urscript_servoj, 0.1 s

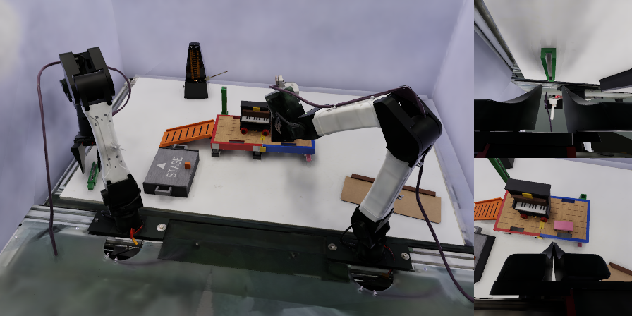R joints 52 81 47 -1 36 22, 301 -62 134, 87 17 -47, 19 -98 1, 0. L joints 36 112 75 -72 -8 22, 172 476 46, -35 -8 -93, 23 -97 0, 44. Camera -714 -79 863, 77 11 -63, 14 -99 0
servoj([0.9140, 1.4181, 0.8202, -0.0148, 0.6224, 0.3859]) # right
rq_move(255) # right
servoj([0.6295, 1.9628, 1.3054, -1.2569, -0.1319, 0.3793]) # left
rq_move(132) # left

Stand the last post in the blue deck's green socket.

servoj([0.6387, 1.9729, 1.2729, -1.2106, -0.1338, 0.3903]) # left
rq_move(131) # left
